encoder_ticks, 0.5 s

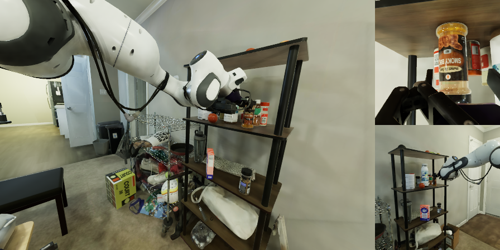R joints -6 33 -1 -77 0 171 2, 900 -116 89, 85 -12 -51, 14 99 0, 72. Camera 289 -379 124, 67 71 -20, 73 -68 5
1975,2427,2033,1171,2053,3992,2069,72

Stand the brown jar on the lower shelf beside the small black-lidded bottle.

1970,2587,2035,1410,2056,3920,2066,73
